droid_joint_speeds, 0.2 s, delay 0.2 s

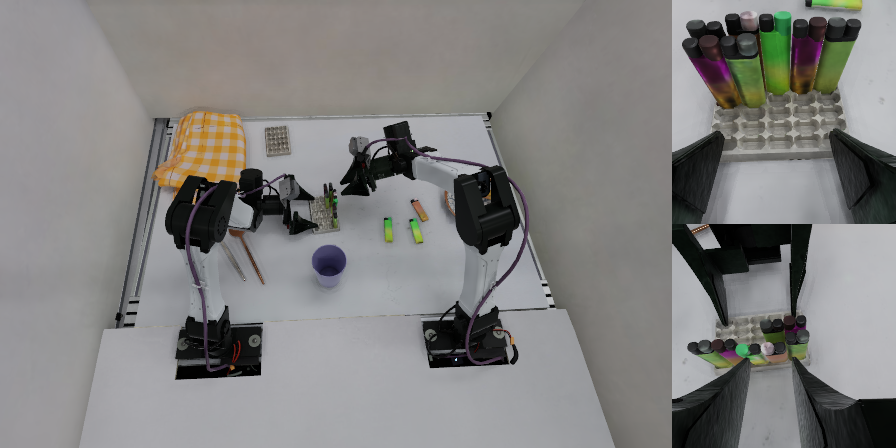R joints 19 118 82 -15 -65 -46, 390 -17 107, -6 95 -32, 100 4 -6, 32. L joints -12 122 48 45 70 28, 362 74 27, 10 -98 -17, -99 -10 0, 90. Camera -153 38 917, 47 -3 -88, -4 -100 2

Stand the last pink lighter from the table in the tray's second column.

[-0.07, -0.06, 0.19, -0.55, 0.43, 0.18, 0.62, 0.00, -0.01, -0.02, 0.07, -0.03, -0.02, 0.07]
